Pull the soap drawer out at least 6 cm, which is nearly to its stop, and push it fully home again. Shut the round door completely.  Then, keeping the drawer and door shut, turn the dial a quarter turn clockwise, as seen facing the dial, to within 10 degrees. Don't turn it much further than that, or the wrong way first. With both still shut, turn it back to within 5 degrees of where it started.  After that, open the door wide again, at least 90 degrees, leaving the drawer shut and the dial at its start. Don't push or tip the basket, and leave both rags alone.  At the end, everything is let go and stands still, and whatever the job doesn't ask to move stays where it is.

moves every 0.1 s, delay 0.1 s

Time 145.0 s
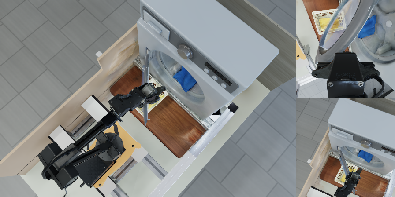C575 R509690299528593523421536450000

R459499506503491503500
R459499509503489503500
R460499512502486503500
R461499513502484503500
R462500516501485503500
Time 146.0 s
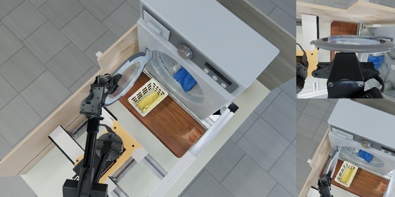C575 R477690309510594533437532429000

R485498515501496501500
R487498512502496501500
R489498510502497502500
R491498508
R493498508501498501500
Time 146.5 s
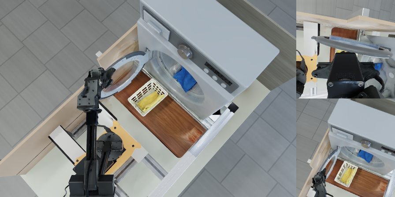C575 R472690314507594534440532426000

R493498509
R493498509
R493498509501499502500
R494498506
R496498504
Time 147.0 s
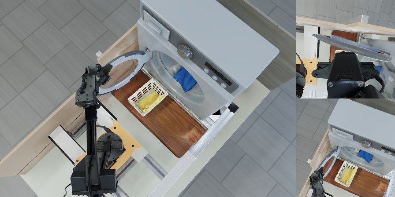C575 R470690317506594534441531425000

R497498503
R497498503
R497498503
R497498503
R498498502
R499499501
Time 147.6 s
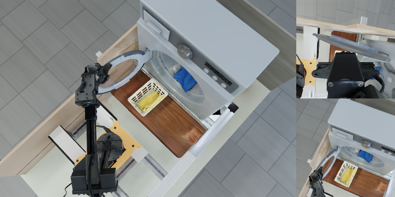C575 R470690317506593535442532425000

hold
hold
hold
hold
R503495497
R507489493
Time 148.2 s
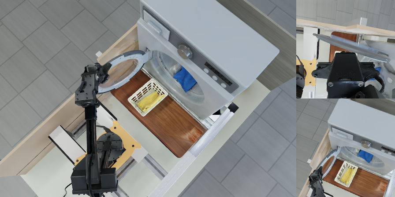C575 R469689318505593536441532425000

R513479489
R517473485
R519466486501503499524
R518464488501503499524
R515470491501502499540
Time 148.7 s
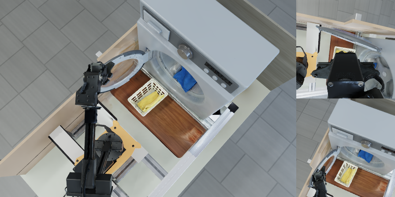C575 R474678313503594535443531424014

R513476492500502499530
R508488494500502500517
R505496497
R503500497
R502501498
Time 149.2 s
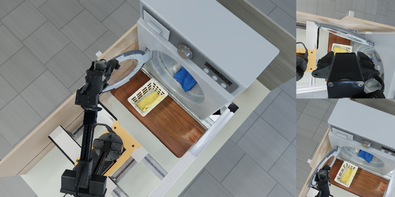C575 R477670312504593537442532425050

R502501498
R502500497
R502500498
R501501499
hold
hold
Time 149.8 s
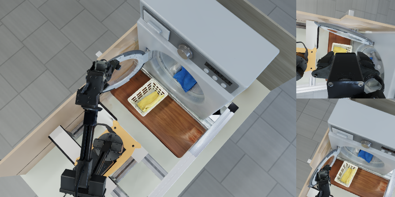C575 R477670311504593536441532425051

hold
hold
hold
hold
hold
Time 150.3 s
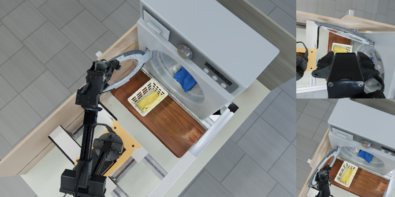C575 R477670311504593536441532425051

hold
hold
hold
hold
hold
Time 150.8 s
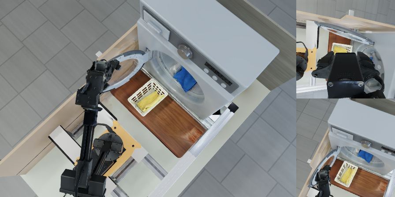C575 R477670311504593536441532425051

done
